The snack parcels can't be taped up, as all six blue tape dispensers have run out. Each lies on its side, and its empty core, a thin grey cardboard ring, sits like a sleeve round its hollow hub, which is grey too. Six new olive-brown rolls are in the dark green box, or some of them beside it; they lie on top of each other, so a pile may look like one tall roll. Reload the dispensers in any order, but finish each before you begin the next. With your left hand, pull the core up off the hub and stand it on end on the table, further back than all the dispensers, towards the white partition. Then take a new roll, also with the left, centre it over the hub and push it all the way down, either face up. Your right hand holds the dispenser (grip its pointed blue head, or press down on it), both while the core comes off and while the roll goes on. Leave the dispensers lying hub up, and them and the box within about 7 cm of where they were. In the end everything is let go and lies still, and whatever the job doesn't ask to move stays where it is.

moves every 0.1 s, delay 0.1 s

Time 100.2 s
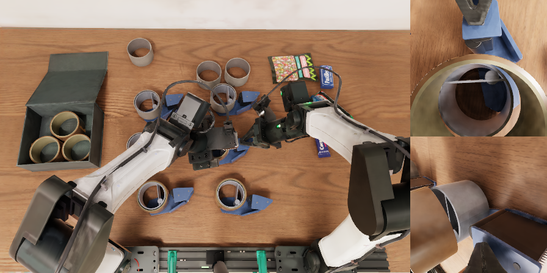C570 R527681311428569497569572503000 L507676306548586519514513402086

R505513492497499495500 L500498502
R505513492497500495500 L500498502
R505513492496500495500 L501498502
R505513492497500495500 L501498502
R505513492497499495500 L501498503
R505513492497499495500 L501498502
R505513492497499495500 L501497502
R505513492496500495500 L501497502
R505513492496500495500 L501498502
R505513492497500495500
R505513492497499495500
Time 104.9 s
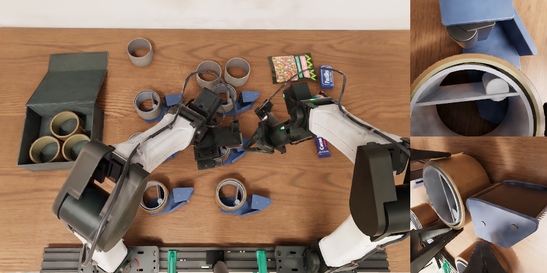C570 R532676306429570490571571496000 L509686306536593499512495401095

R513448534518498506500 L506458517506499499500
R507459539515498505500 L504466522505499499500
R507466556512502501500 L501476528504495499500
R509473567507506496500 L501481534503491499500
R511473577506509494500 L496488544504479500500
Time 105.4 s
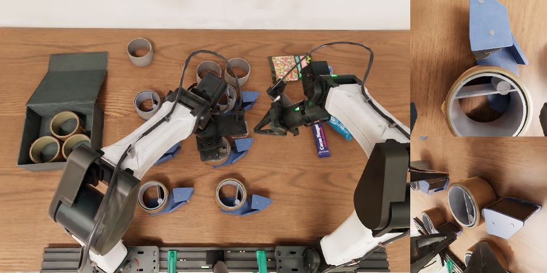C570 R536667320431572494572569500000 L511674313539592504514498401095

R511470581507511494500 L492493550504469500500
R509476574508510496500 L489492560503460499500
R508483564508508498500 L487490569502453499500
R507494541504505500500 L489492558501460499500
R506500524501504501500 L493494543501469498500
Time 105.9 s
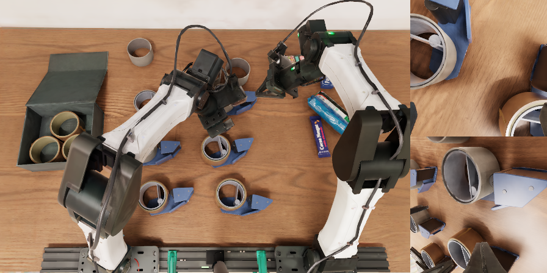C570 R538667344438578501578562495000 L511671332538590521552498414095

R504494514502503503500 L490502531499479501500
R503485514505502503500 L486508528498485504500
R502478514507502504500 L487506526500489504500
R502477514507502504500 L491501524504492503500
R502477513507502504500 L494495519505494503500
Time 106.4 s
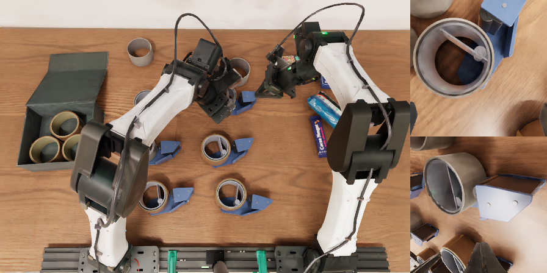C570 R538672344439579498579560491000 L510673339537590524563495423095

R502477513507501504500 L494494516505495503500
R501479511506501504500 L493496514504495503500
R499483507505500504500 L493498513503495503500
R498489502503500503500 L493498512503495503500
R498491501 L493498512503495503500
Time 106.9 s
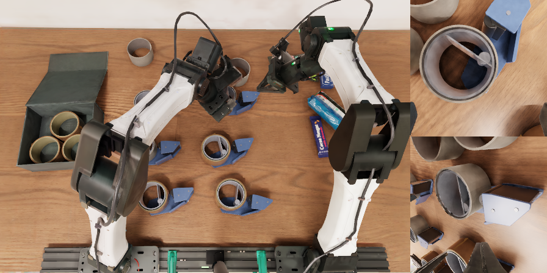C570 R539668347437578502577563493000 L510672341536589526564496423095

R499492501 L493499510503495503500
R500493501 L495499508502496502500
R500494501 L497500504
R500494501 L498500502
R500495501
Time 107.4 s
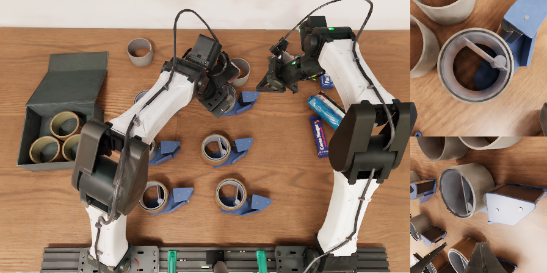C570 R539667347436577502577564493000 L509672343533590530567500426095

R500497501
hold
hold
hold
hold
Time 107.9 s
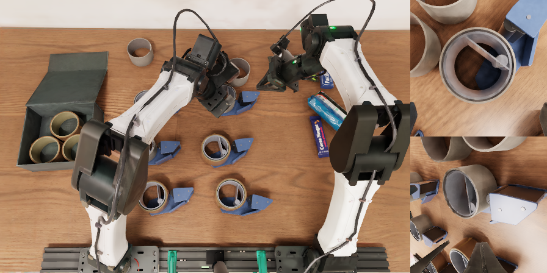C570 R539666347436577503577564494000 L508672343533590530567500426095

R493519498498500499500 L506513496498497501500
R485537497497499499500 L510527492497494502500
R483549492494500498500 L508536491497495502500
R484553490492500498500 L505542486495498503500
R490548490491500498500 L501541483494500503500
R496545490490501497500 L499538484495500503500
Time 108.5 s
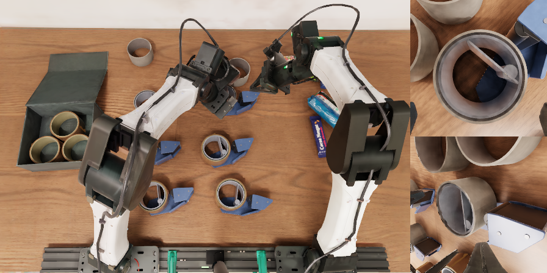C570 R534673350436576508576565498000 L510681345532589532572499430095

R500543489489501496500 L508524493496501502500
R502541488489501496500 L516512502498501502500
R501537488490500496500 L519504513500501501500
R500534488491500497500 L519498520502500499500
R500532489491500497500 L512498513
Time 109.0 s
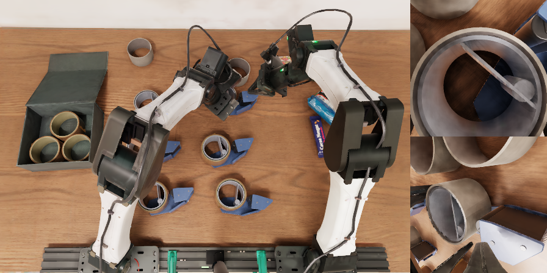C570 R534677350437577507577563496000 L514686350532589532572499431095

R499532489491500497500 L507501502
R499531489491500497500 L504503495
R499531489491500497500 L503502495
R500527490493500498500 L503502496
R500516493495500499500 L503502495
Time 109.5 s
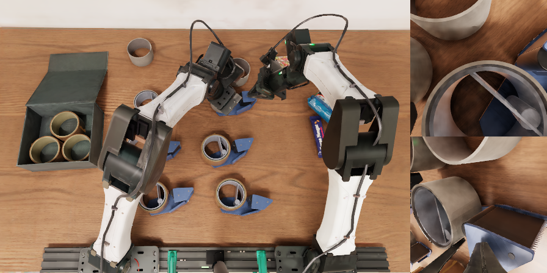C570 R535681349438578505578563494000 L514686351532589532573499431095

R500515493496500498500 L503502496
R500515493496500498500 L504502497
R500515493496500498500 L503501497
R500514493496500498500 L502501498
R500514493496499498500
